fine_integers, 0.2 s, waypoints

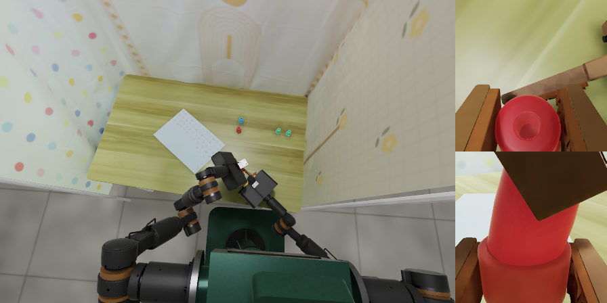R 362 82 98, 67 74 -1, 74 -67 0, 23. L 369 81 134, 28 -44 -85, -85 -53 0, 17. Camera 176 123 1042, 28 2 -96, 7 -100 0
36173,8221,9793,-17357,-7714,-17127,2332,36943,8131,13404,24471,-13509,6920,1657

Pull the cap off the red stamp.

36162,8225,10148,-17350,-7720,-17125,1275,36943,8131,13204,23646,-13025,8244,265
